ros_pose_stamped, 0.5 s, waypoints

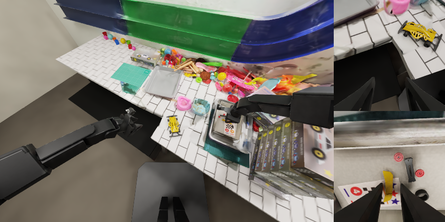R 519 -358 24, 1 0 -100, 89 -46 1, 28. L 453 190 111, 46 -54 -70, -75 -66 1, 47. Base. Camera 222 28 645, 50 1 -87, 1 -100 0
right_pose: {position: {x: 0.5188, y: -0.3584, z: 0.0244}, orientation: {x: 0.855, y: 0.519, z: 0.003, w: 0.002}}
right_gripper: {position: 0.0283}
left_pose: {position: {x: 0.4525, y: 0.1904, z: 0.1112}, orientation: {x: 0.840, y: -0.381, z: 0.349, w: 0.164}}
left_gripper: {position: 0.0469}
base: {forward: 0.0000, left: 0.0000, turn_left: 0.000}

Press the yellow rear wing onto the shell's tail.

right_pose: {position: {x: 0.5148, y: -0.3585, z: 0.0224}, orientation: {x: 0.853, y: 0.521, z: 0.006, w: 0.000}}
right_gripper: {position: 0.0285}
left_pose: {position: {x: 0.4517, y: 0.1909, z: 0.1111}, orientation: {x: 0.843, y: -0.377, z: 0.345, w: 0.166}}
left_gripper: {position: 0.0482}
